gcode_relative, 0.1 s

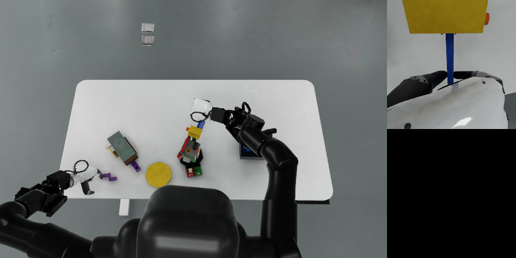R 543 -72 130, 18 -7 -98, 40 91 1, 7, tips -20 121 199, -21 156 219, -32 110 174, -53 115 167, -72 125 156. L 278 389 27, -38 -32 -87, 91 -28 -29, 63, tips 29 102 190, 30 197 197, 39 126 149, 60 131 142, 82 135 135. Camera 15 -40 1221, 40 1 -92, -2 -100 -2

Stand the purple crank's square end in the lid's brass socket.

T1 G91 G1 X0.0 Y0.0 Z0.0 A0.0 B0.0 C0.0 S0.0
T2 G91 G1 X1.5 Y0.0 Z-0.5 A0.0 B0.0 C0.0 S68.1
